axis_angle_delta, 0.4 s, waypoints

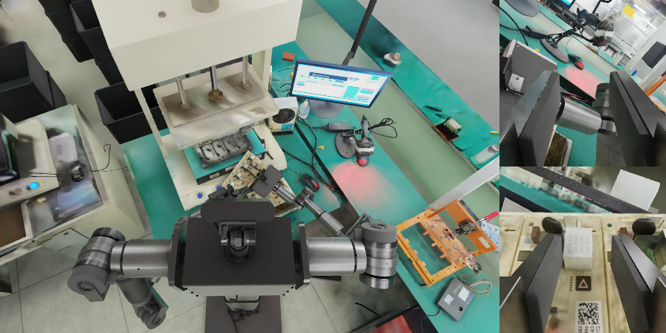R 525 -39 112, 63 77 9, 70 -61 37, 24. L 355 -23 226, 51 -86 -5, -69 -44 57, 23. Camera -172 -17 1401, 48 -2 -88, -1 -100 1

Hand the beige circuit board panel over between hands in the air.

right position: 0.1 0.5 -0.1; rotation: 0.10 1.00 -0.01 1.0; gripper: 2.4
left position: 0.0 0.0 0.0; rotation: 0.70 0.20 -0.68 0.4; gripper: 2.3
